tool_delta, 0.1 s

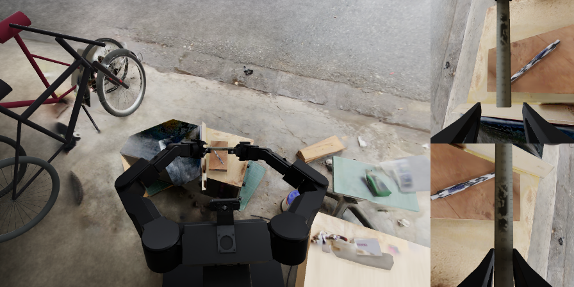R 112 1118 646, -47 71 52, 4 -58 82, 19. L -59 1095 642, 60 67 44, -4 57 -82, 44. Camera 1225, 0 85 52, 100 1 0

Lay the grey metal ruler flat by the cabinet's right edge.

R500500500500500500481 L496503514500499500499
